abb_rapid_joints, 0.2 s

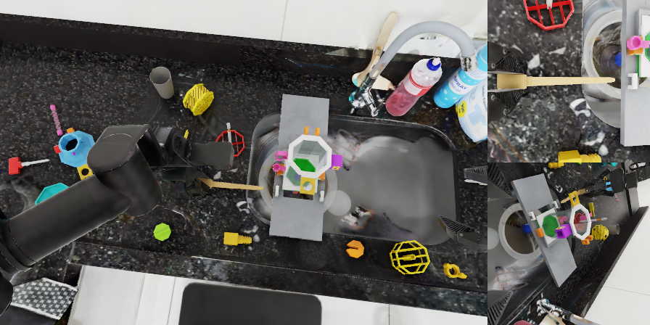R joints 3 -102 44 -107 -60 -27 29, 360 -310 211, 41 71 -57, 87 -49 1, 102. L joints -28 48 -53 -111 -16 47 -66, 371 170 41, 0 -26 -97, -100 -1 0, 18. Camera 160 48 884, 31 4 -95, 12 -99 0
T_ROB_R: MoveAbsJ [3.4,-101.8,43.7,-106.6,-60.0,-26.8,28.8], vmax, fine, tool0;
T_ROB_R: g_MoveTo 102.3;
T_ROB_L: MoveAbsJ [-27.9,47.7,-53.3,-111.1,-16.4,46.7,-65.9], vmax, fine, tool0;
T_ROB_L: g_MoveTo 18.3;

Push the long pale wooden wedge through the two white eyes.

T_ROB_R: g_MoveTo 103.0;
T_ROB_L: MoveAbsJ [-28.4,46.6,-54.1,-111.2,-17.1,47.6,-66.1], vmax, fine, tool0;
T_ROB_L: g_MoveTo 2.8;
